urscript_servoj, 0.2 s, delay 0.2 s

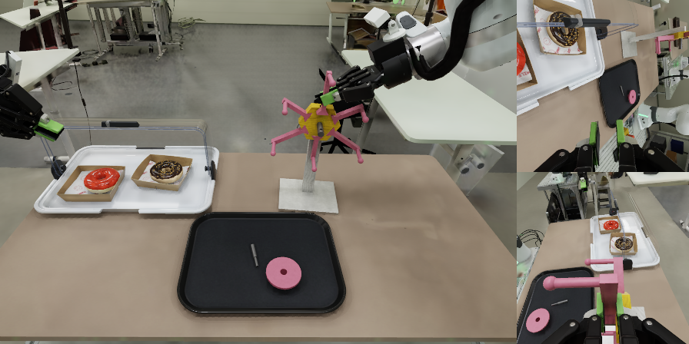R joints 8 -3 -3 -115 66 108 -102, 550 -145 311, 4 87 -49, 100 -7 -4, 16. L joints -7 -3 36 -116 -48 86 46, 492 431 254, 3 -82 -58, -12 -57 81, 23. Camera -56 14 581, 79 -2 -62, -1 -100 2
servoj([0.1444, -0.0597, -0.0442, -2.0076, 1.1478, 1.8769, -1.7854]) # right
rq_move(208) # right
servoj([-0.1218, -0.0514, 0.6225, -2.0190, -0.8399, 1.5033, 0.8016]) # left
rq_move(187) # left

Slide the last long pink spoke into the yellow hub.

servoj([0.1481, -0.0624, -0.0425, -2.0142, 1.1608, 1.9105, -1.8241]) # right
rq_move(255) # right
rq_move(186) # left
